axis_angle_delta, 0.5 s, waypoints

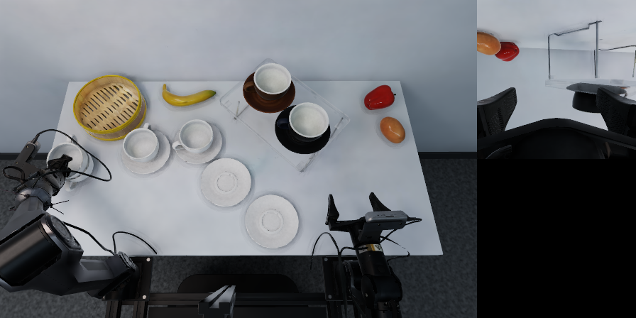R 180 -291 144, 95 2 -31, -4 100 -4, 99. L 263 519 82, 40 38 -83, -86 47 -20, 34. Camera -6 -1 881, 37 0 -93, 0 -100 0

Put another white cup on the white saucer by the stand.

right position: 0.0 0.0 0.0; rotation: -0.98 -0.17 0.10 0.3; gripper: 10.0
left position: 0.5 0.3 -0.2; rotation: 0.44 -0.58 -0.68 0.9; gripper: 3.4
